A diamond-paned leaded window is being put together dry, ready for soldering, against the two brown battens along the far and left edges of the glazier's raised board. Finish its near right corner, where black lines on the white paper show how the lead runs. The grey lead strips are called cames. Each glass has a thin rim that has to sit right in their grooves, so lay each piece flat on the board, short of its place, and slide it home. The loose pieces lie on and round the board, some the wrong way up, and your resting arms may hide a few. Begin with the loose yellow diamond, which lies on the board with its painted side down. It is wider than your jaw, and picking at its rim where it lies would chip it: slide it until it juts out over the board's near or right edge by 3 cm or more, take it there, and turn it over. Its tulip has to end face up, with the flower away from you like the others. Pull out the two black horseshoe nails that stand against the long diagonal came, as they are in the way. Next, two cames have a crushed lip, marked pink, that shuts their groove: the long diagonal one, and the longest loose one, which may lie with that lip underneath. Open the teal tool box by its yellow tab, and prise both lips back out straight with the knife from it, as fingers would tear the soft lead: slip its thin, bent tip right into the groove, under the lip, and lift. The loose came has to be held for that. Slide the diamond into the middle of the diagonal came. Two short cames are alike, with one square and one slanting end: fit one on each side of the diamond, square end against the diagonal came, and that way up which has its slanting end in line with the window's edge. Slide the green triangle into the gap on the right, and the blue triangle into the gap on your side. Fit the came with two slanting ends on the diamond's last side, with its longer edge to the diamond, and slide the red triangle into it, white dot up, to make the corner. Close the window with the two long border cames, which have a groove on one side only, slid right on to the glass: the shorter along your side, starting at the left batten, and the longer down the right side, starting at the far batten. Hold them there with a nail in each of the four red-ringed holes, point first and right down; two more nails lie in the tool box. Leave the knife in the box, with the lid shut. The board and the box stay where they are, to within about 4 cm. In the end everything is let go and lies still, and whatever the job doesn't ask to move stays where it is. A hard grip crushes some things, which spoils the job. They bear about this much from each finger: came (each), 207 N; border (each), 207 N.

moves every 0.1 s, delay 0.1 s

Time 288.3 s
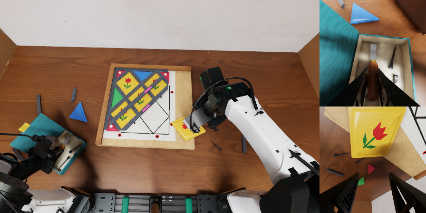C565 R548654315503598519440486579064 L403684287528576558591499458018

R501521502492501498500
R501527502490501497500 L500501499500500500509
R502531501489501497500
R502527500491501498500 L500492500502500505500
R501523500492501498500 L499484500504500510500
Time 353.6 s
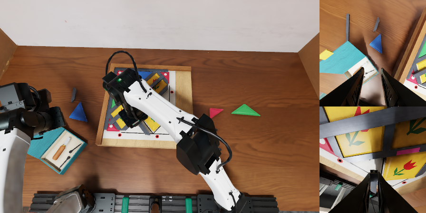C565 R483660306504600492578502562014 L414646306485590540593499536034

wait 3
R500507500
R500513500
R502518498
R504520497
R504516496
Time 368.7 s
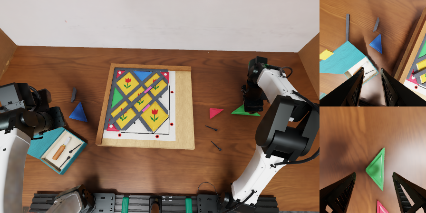C565 R605676336535594501493503400078 L414646306485590540593499536034

R499513498
R500511500
R500512499
R499512498
R499511498
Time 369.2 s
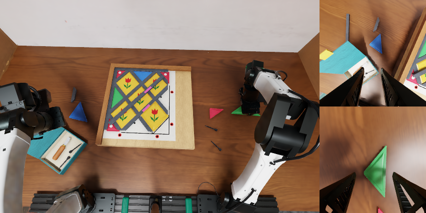C565 R605681336535594500492503400078 L414646306485590540593499536034

R500510499
R500511499
R500509499
R499506498
R500503498
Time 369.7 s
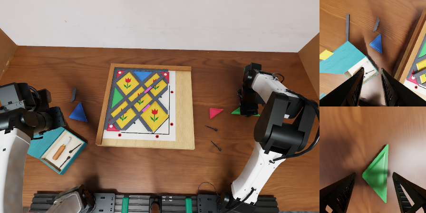C565 R605684336535594500492502400078 L414646306485590540593499536034

hold
hold
R500501500499501500492
R500501500499501500492
R500501500500500500484
R500498501500500500484
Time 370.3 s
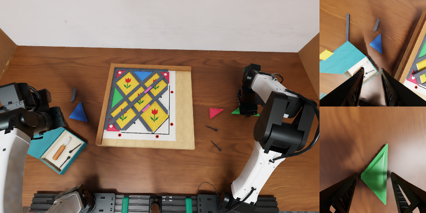C565 R605685336535594499492502400068 L414646306485590540593499536034

R500498501500500500484
R500498501500500500484
R500498502501500500484
R500498502501500500484
R500498501500500500492
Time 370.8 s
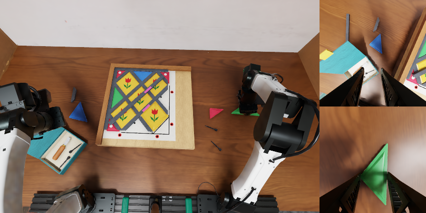C565 R605685336535594499492502400054 L414646306485590540593499536034

R500498501500500500492
R501498503501500500492
R500498503
R500498502
hold
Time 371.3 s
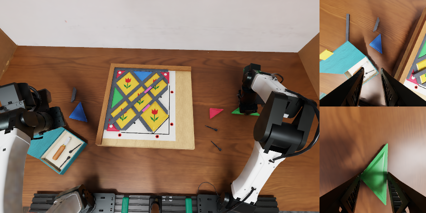C565 R605685336535594499492502400054 L414646306485590540593499536034

hold
R500485501504500499490 L497519514495498498529
R500470501507500498490 L494538529490496495529
R488457502507494499490 L492552539485495493536
R476447503507487499490 L492550543486494494523
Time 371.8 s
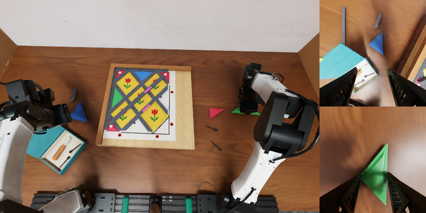C565 R604682337536593501492504400054 L412655311489594532592498538069

R459447504504479500490 L492544547488493495516
R449452502501473501490 L492544548488493496506
R444457501499469502490 L495527534493495498500
R444456502499468502490 L499511518498497500500
R443459504500467502490 L500495509
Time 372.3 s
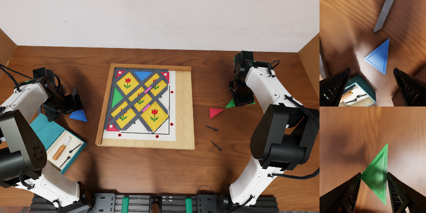C565 R586665337534593511520505402054 L408676326496599512590499544090

R441461507502466501490 L500493508
R437471506502463501490 L501493507
R434480504501462501490 L501494507
R432486502500461501490 L501494506
R432489501500461501490 L500496504
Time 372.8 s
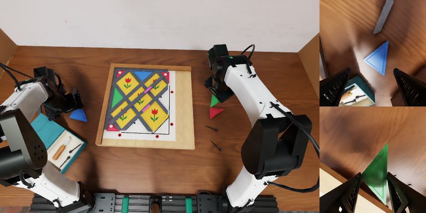C565 R560656339526594523562502421054 L408675327495599513589499545090

R431489500501460501490 L500498502
R431488499502460501490
R432490498502460501490
R432492498502460501490
R435504498502462501490
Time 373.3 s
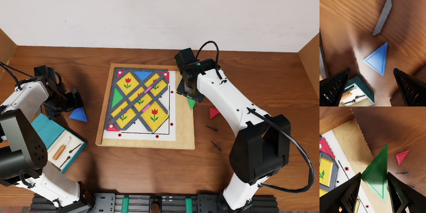C565 R532656337513594531592500462054 L408675328494599513589499546090

R438518497501463501490
R460521496499474500490
R483519493496485498490
R498513493496493499490
R501510495497496500490
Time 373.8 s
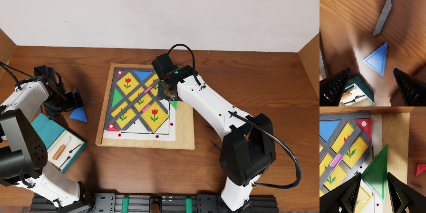C565 R514658337500593537600502496054 L408675328494599514589499546090

R502509495497497500490
R502509495497498500490
R501507496497498500490
R501504498
R501503499
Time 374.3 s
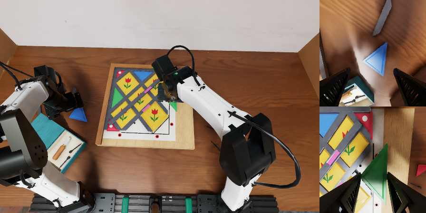C565 R513659336499594535600501499054 L408675328494599514589499546090

R502503500
R502502500
R502501501
R502500501
R502500501
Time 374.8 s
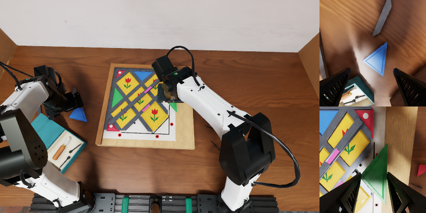C565 R513660336499594534600501500054 L408675328494599514589499546090

hold
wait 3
R500504501501501500490
R500507502
R501510503
R501508502
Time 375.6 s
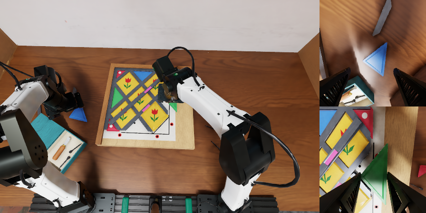C565 R514661336499594535600502499054 L408675328494599514589499546090

R501507501
R500507501
R500509501
R500509501
R501507500
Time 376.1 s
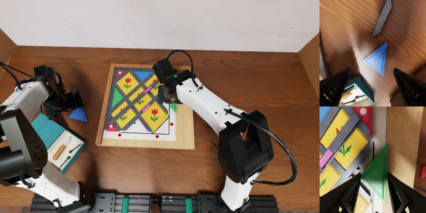C565 R514664336499594535600502499054 L408675328494599514589499546090

R501503501
hold
hold
hold
R500501501501501500514
R500501501500501500511
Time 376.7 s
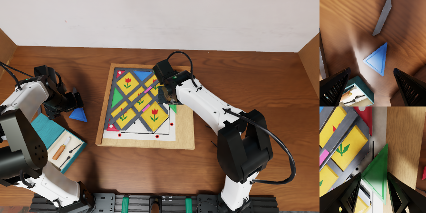C565 R514665336499594535600502499056 L408675328494599514589499546090

R500486500503501502506
R500472500506501503500
R500473500506501503500
R500474500506501503500
R501479500505501502500
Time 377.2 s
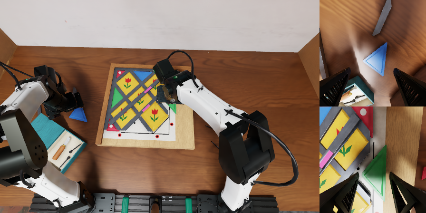C565 R514663337498593536600503499064 L408675328494599514589499546090

R501484500503501502500
R506484499498501502492
R512484498492501501492
R513483502489500503484
R509486508489499504484
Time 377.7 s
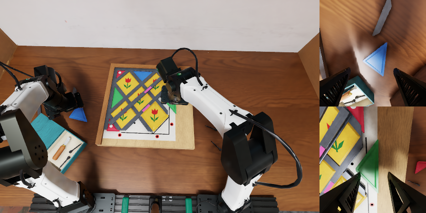C565 R518661334501596529600501496054 L408675328494599514589499546090

R508497505485498503484
R507502502483497503484
R507501503484497504484
R507498503485496504484
R501503504490496504484
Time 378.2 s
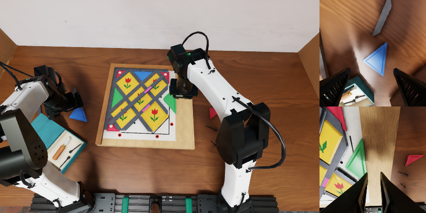C565 R526659334502600506600499494022 L408675328494599514589499546090

R494508506494496504487
R491510503496497503491
R491506502497498502494
R492505501498498502500
R492506502498498502500
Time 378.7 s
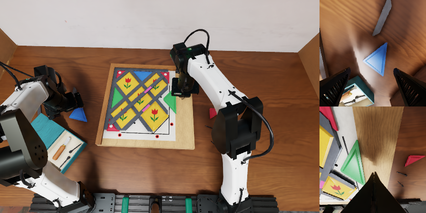C565 R527661335501600499600499495000 L408675328494599514589499546090

R492508501497498502500
R492510500496498501500
R491507501498498502500
R492503502
R492500500
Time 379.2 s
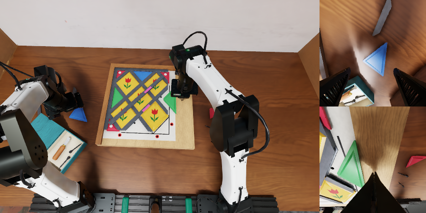C565 R527664335501600497600499495000 L408675328494599514589499546090

R492500500
R492500500
R492500500
R493500501
R496500501
R497501500
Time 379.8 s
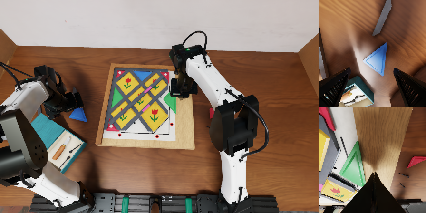C565 R526664336500600497600500495000 L408675328494599514589499546090

R498501500
hold
hold
R493500500
R488499500502500500500
R485500500
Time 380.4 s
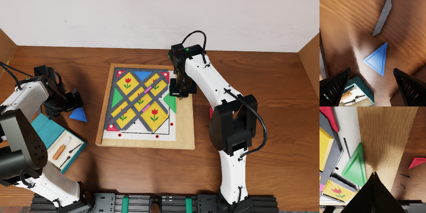C565 R524664336499600497600501497000 L408675328494599514589499546090

R484500499502501501500
R486500501503502501500
R488500502503503501500
R490500501503503501500
R492500501502503501500
